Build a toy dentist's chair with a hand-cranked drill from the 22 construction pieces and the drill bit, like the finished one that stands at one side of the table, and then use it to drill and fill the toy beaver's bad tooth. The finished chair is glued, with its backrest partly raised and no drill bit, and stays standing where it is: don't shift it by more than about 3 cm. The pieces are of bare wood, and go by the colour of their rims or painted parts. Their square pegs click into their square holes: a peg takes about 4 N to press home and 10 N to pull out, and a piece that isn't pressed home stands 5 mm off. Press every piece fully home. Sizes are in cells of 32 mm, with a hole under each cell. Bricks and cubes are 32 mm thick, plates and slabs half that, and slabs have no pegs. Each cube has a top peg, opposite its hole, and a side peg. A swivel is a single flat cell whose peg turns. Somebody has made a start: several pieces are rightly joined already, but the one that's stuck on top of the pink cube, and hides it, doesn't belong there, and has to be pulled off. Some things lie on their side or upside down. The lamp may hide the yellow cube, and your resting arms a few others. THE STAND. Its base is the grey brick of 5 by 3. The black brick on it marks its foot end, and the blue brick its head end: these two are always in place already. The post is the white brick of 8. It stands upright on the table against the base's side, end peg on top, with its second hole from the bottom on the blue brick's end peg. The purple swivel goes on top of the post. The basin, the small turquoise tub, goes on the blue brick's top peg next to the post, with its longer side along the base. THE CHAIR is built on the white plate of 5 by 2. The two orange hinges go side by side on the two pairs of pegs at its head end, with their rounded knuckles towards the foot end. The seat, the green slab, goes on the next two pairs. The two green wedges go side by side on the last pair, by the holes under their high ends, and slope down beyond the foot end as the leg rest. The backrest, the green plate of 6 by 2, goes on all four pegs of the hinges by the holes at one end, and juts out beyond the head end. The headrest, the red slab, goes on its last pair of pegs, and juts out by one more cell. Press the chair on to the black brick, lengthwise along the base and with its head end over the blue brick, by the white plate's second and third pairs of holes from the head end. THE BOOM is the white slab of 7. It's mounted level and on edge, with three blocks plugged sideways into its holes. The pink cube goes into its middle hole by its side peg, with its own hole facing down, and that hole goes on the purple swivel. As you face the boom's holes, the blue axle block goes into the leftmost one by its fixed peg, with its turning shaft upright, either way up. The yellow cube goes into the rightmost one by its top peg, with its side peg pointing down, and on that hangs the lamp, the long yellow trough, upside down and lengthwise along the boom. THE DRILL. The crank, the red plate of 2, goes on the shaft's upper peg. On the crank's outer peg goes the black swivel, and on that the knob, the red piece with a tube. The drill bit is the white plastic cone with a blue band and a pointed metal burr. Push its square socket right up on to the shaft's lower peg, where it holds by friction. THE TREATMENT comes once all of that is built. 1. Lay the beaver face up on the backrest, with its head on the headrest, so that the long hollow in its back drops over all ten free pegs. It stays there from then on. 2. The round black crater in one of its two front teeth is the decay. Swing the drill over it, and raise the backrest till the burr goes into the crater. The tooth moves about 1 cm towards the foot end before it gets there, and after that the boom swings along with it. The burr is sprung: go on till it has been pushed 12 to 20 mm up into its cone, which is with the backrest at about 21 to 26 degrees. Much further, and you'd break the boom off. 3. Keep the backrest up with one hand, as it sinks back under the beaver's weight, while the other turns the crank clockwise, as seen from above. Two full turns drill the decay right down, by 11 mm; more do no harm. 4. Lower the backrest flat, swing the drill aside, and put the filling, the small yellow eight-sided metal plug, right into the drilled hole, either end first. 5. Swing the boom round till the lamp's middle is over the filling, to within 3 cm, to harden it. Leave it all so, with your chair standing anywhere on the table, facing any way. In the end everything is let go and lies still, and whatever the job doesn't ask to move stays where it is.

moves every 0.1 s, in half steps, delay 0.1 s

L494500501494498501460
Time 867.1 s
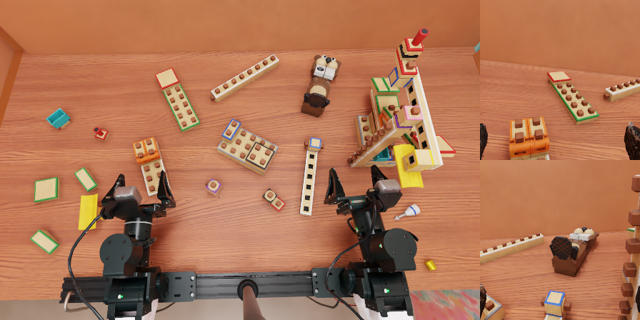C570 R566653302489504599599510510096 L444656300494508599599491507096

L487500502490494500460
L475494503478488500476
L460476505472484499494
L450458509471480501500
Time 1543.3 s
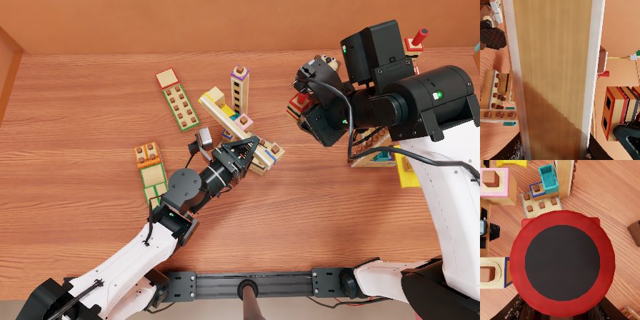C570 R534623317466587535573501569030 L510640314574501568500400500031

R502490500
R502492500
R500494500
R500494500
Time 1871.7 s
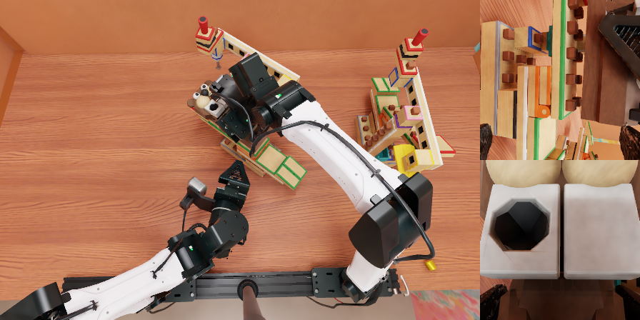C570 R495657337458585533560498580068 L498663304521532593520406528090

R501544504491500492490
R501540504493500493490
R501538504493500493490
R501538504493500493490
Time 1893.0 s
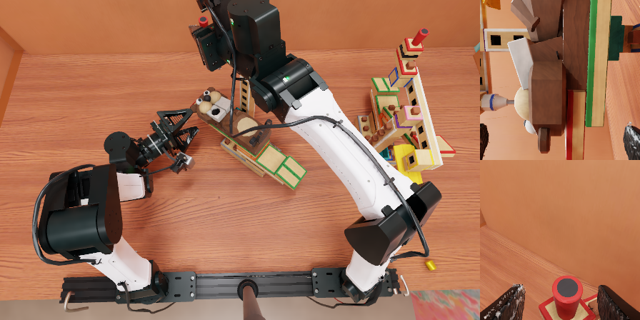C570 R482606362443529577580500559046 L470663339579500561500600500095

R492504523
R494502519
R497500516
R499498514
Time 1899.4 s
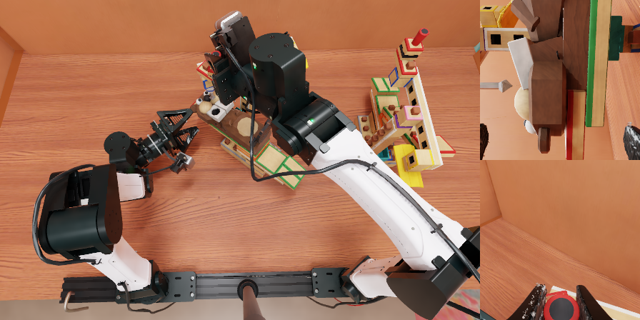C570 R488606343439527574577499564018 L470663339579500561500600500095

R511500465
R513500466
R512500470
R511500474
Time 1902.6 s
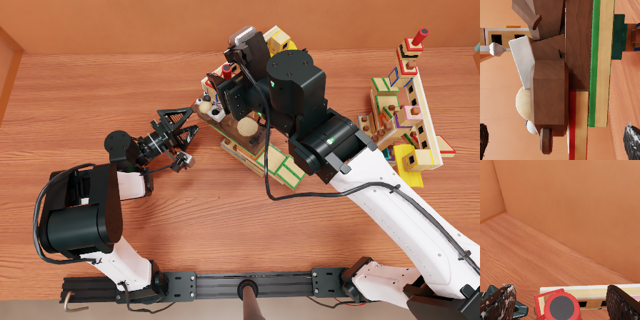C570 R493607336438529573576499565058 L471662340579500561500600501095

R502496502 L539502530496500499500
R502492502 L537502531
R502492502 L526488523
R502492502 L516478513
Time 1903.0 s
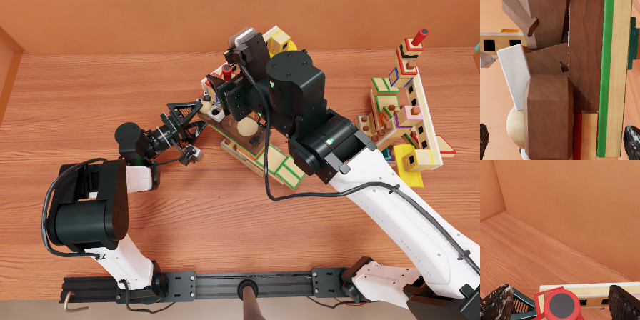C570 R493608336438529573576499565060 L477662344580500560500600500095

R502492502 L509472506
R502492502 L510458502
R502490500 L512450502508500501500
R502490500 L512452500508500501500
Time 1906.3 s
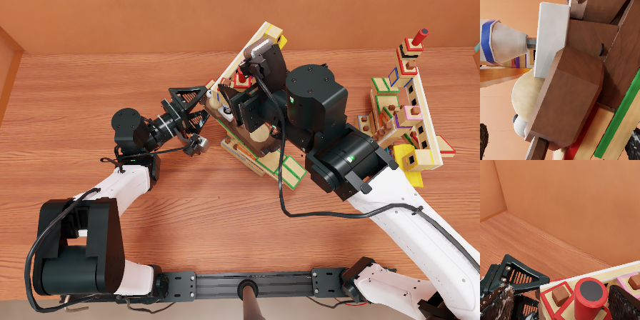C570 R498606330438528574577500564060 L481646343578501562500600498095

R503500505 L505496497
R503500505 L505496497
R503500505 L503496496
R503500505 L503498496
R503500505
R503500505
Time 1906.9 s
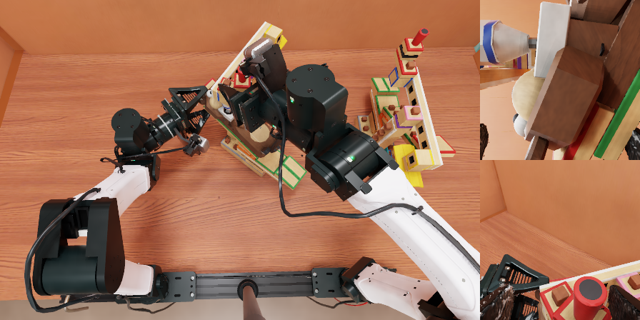C570 R499606331439528574577500564060 L481645343579501562500600499095

R501500504
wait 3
R500500508
R504500513500502500500
R503500517
R503500519
R500500522
R498496522502500500500
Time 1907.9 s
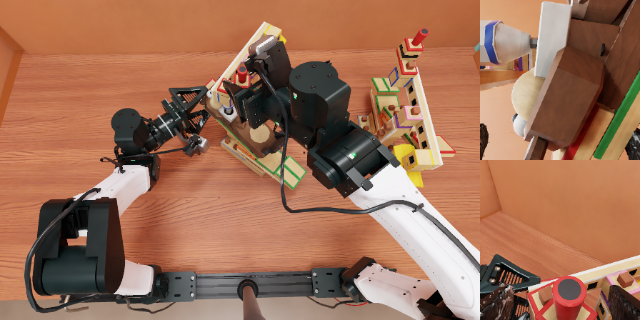C570 R501607333441529575578500562060 L481645343579500561500600499095

R493490515502498500495
R492484509504498501495
R491480504506498503494
R493482505504498501494
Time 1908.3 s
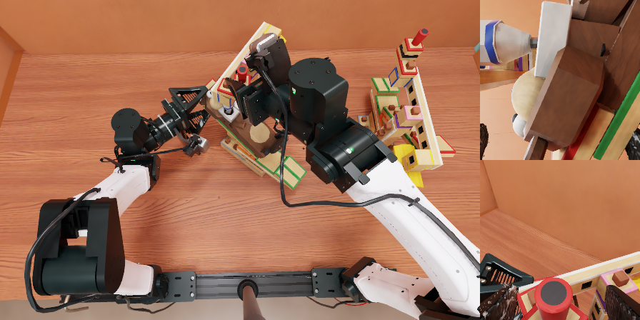C570 R501609335442530575579500561055 L481645343579500561500600499095

R493484505504498501494
R493482505504498501494
R493484505504498501494
R493484505504498501494
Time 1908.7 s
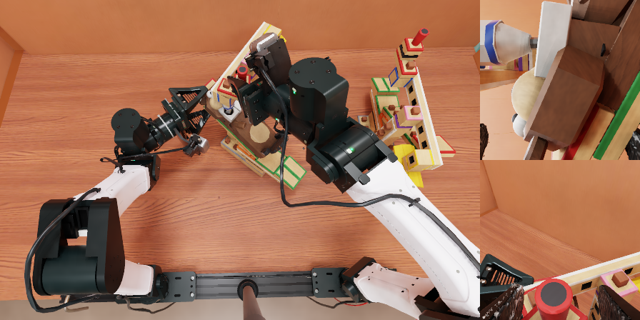C570 R501608335442530575579500561045 L481645343579500561500600499095

R493486505504498501494
R493486505504498501494
R493486505504498501494
R493486505504498501494
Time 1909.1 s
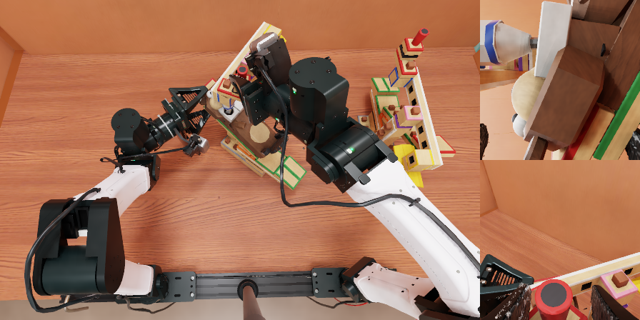C570 R501608335442530575579500561036 L481645343579500561500600499095

R493486505504498501494
R493488503504498501494
R494492501502498500494
R496494501502498500494
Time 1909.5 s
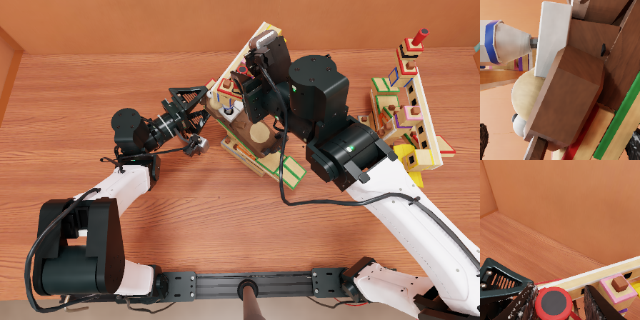C570 R501607335441529576579499561027 L481645343579500561500600499095

R496496501502498500494
R496496499502498500494
R496496499502498500494
R496496499502498500494
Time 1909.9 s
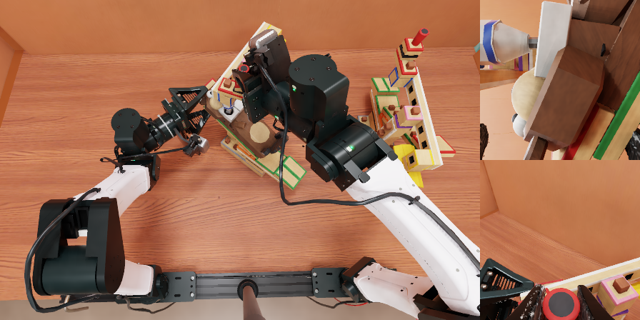C570 R501607335441529576579499562019 L481645343579500561500600499095

R496496499502498500494
R496498499502498500495
R496498499502498500495
R498498500502498500507
hold
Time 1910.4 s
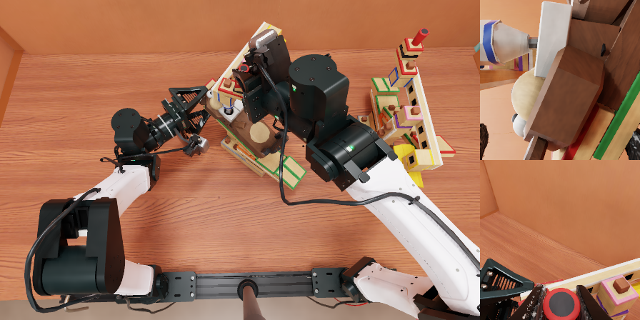C570 R501607335441529575579499562018 L481645343579500561500600499095

hold
hold
R485500485500496500500
R473504471500492500500
R459504470500488500500
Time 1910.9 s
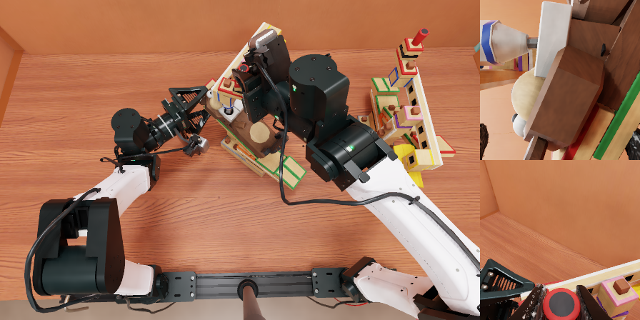C570 R500607335441528575578499562018 L481645343579500561500600499095

R443504467500486500500
R437504480498486502500
R431504497498488502500
R439506519498494502500
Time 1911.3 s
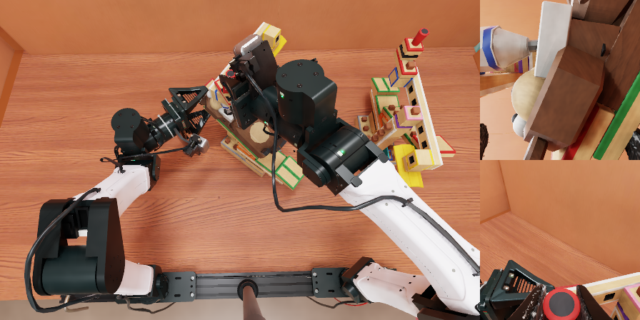C570 R493606332436527572574498567018 L481645343579500561500600499095

R449508533
R471510547496504499500
R487510557496510499500
R514508557498516498500
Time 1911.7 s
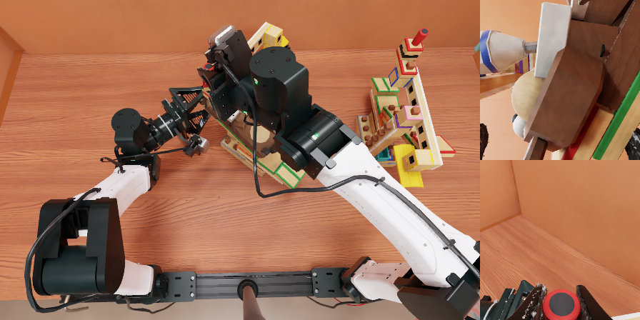C570 R484606336432527568571499571018 L481645343579500561500600499095

R534506559498520498500
R552506548498520498500
R564504540498522498500
R571506523498520498500
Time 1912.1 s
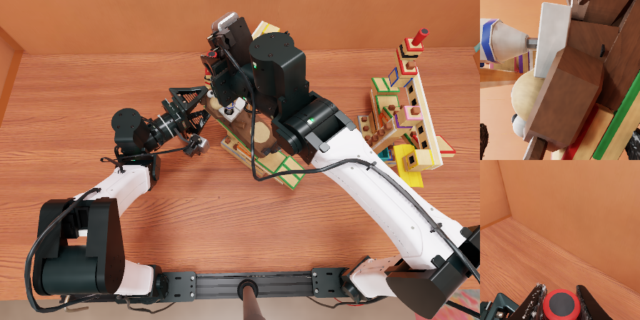C570 R487606343436527572574500567018 L481645343579500561500600499095

R570506505498518498500
R565506478498514498500
R557504458498508500500
R537500442
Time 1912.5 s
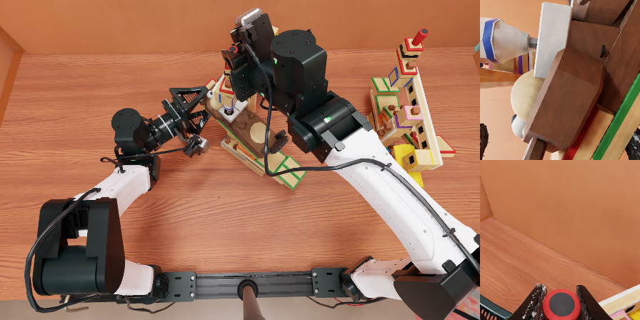C570 R497607345442528576579499561018 L482645343580500561500600499095

R522500435500498500500
R502502435498492500500
R484506434498488500500
R464506440498486500500
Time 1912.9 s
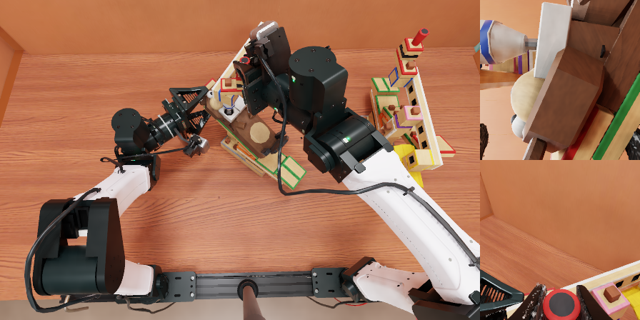C570 R501606338442527577579499561018 L482645343580500561500600499095

R451508446498484500500
R443508465496486499500
R441508481496488499500
R444508504496492499500
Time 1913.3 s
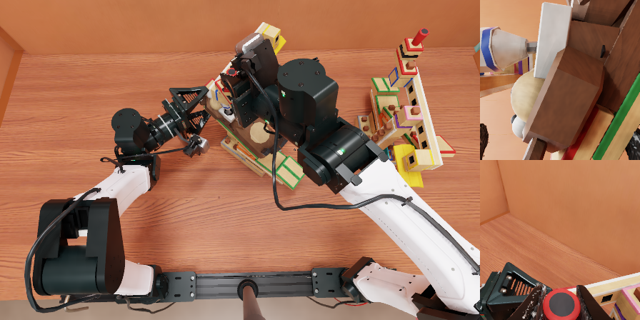C570 R494606332436527572575498566018 L482645343580500561500600499095

R452508515
R466508520
R483508517
R492508519498506498500
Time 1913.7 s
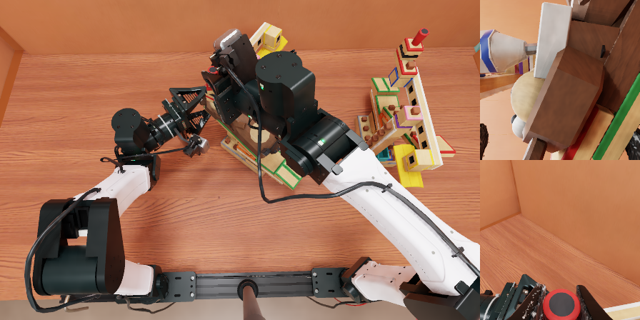C570 R486606334432527568571499571018 L482645343580500561500600499095

R496508520498508498500
R498508524498508498500
R500508524498508498500
R500508524498508498500
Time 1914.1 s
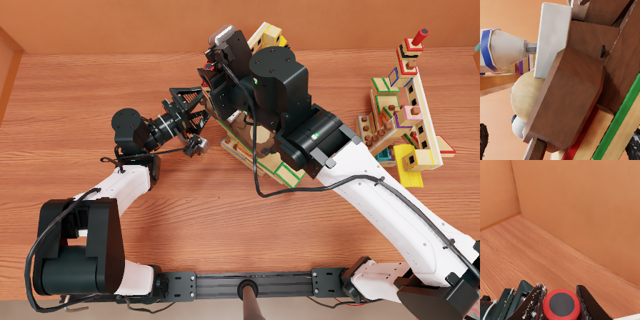C570 R484606336432527568571499571018 L482645343580500561500600499095

R503506525498508500500
R504506521498508500500
R507504516498508500500
R508504512498508500500
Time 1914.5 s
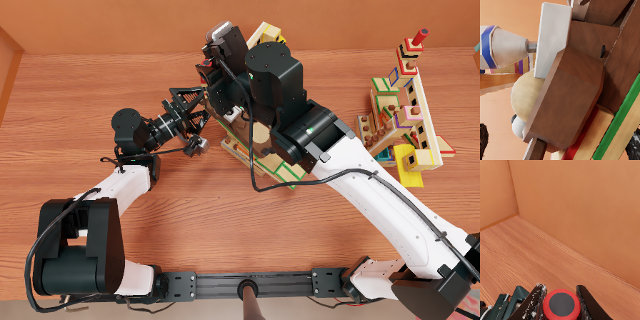C570 R484606338433527569571499570018 L482645343579500561500600499095

R508504512498508500500
R508504512498508500500
R508504512498508500500
R506506511498506500500
R506506511498506500500
R506504509498506500500
R507504507498506500500
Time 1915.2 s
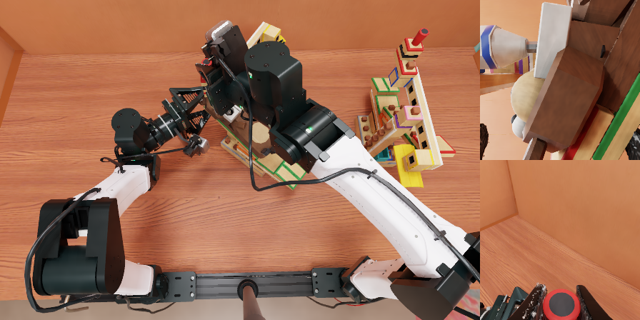C570 R484606338433527569572499570018 L482645343579500561500600499095

R507504507498506500500
R507504507498506500500
R507504507498506500500
R507504507498506500500
R507504507
R505504505
R505504505
R504506503
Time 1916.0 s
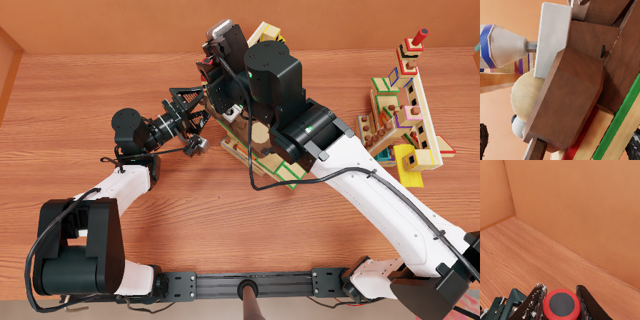C570 R484606339434527570573500568018 L482645343579500561500600499095

R504506503
R504506503
R504506503
R504506503
R504506503
R504506503
R502506502
R502506500
R502504500
R511504518498504498500
R520504536498508498500
R533504541500510500500
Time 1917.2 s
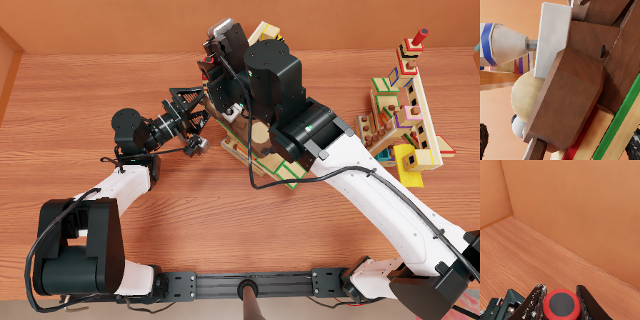C570 R485607340436528571574500567018 L482645343579500561500600499095

R542500534500512500500
R550498515500510500500
R549498497500508500500
R548500472
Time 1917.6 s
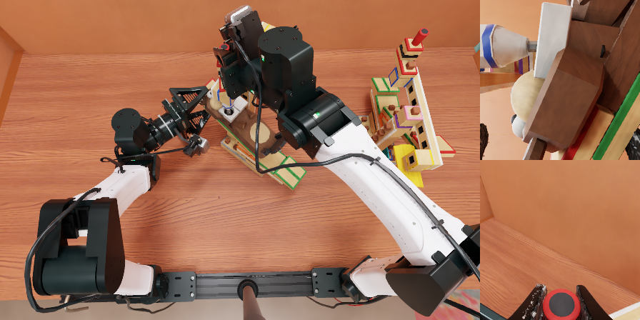C570 R492607347442528576580499561018 L482645343579500561500600499095

R549500456
R535498443
R522500437500494500500
R505500432500488500500
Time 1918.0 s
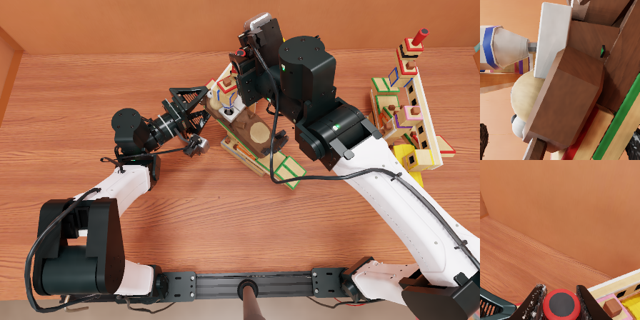C570 R500607343444528578581499559018 L482645343579500561500600499095

R487500428500486500500
R468502433500482500500
R449502435500478500500
R436502449500478500500
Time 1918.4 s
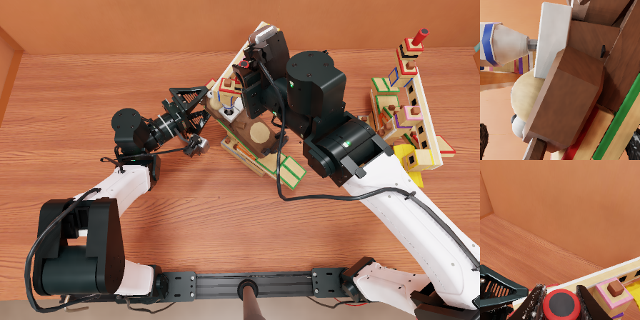C570 R500607337442528577580499560018 L482645343579500561500600499095

R430502460500478500500
R428502480500480500500
R425502498500482500500
R434504516500486502500
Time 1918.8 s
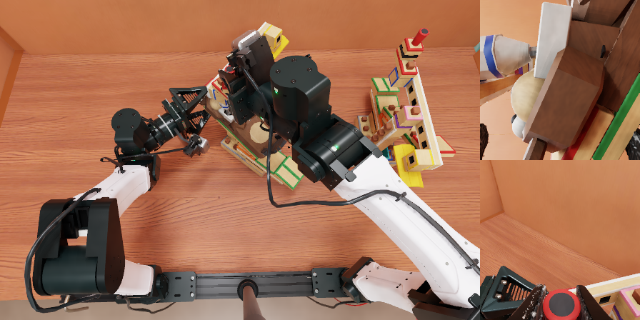C570 R493606335439528574577499564018 L481645343579501561500600499096

R444506526500490502500
R463510534498494500500 L503500496
R478512539498496500500 L507500493
R500512535496500499500 L510500490500508500500
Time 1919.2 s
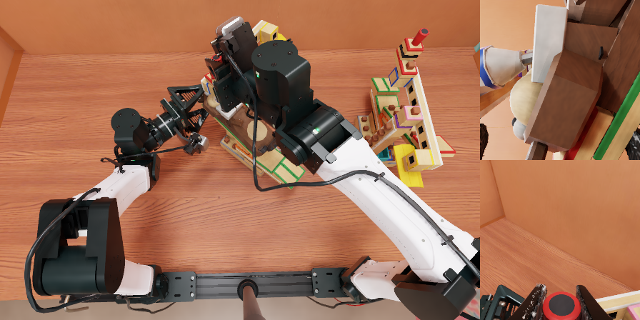C570 R488605340438527574577499564018 L480645344577501564500600499096

R520514536496504499500 L512498488500510500500
R534514525496506499500 L513498486500510500500
R535512509498504500500 L512498488500510500500
R534508482 L510498492500506500500
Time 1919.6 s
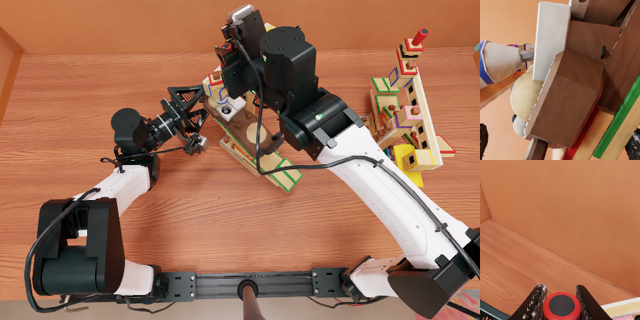C570 R493606347443528577580499560017 L480646344577501563500600499096

R541508465498498500500 L510498492500506500500
R539506454 L510498492500506500500
R529504453 L510498492500506500500
R521504453 L508498491500506500500
